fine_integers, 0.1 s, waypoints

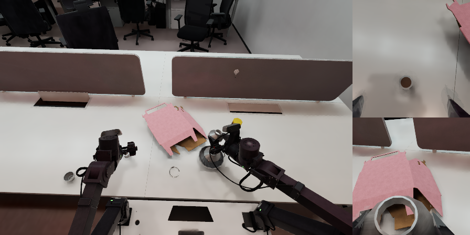R 285 -102 232, 82 47 -32, 43 -88 -21, 64. L 240 331 184, 71 17 -68, 23 -97 0, 85. Camera -100 75 817, 64 0 -77, 2 -100 2
28483,-10198,23247,-22280,-3337,-15067,6377,23979,33054,18399,-27813,-3235,-12082,8504

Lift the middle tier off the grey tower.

31505,-6937,25708,-18210,2097,-10315,5396,25419,27091,21320,-27884,-642,-14025,8620
